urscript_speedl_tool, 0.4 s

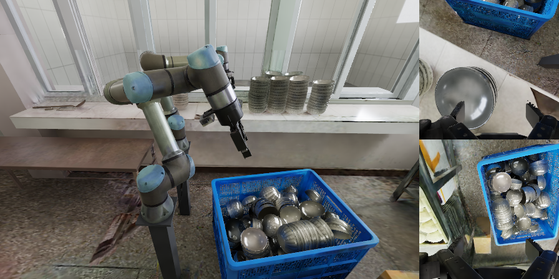R 120 325 486, 46 89 -3, 7 0 100, 88. L 128 399 1385, 15 99 4, -89 15 -42, 87. Camera 612, 0 51 86, 100 0 0

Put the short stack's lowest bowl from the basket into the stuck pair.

speedl(in_tool([0.000, 0.000, 0.000, 0.00, 0.00, 0.00]), a=5) # right
rq_move(0) # right
speedl(in_tool([0.013, 0.005, -0.035, 0.00, 0.00, 0.00]), a=5) # left
rq_move(1) # left
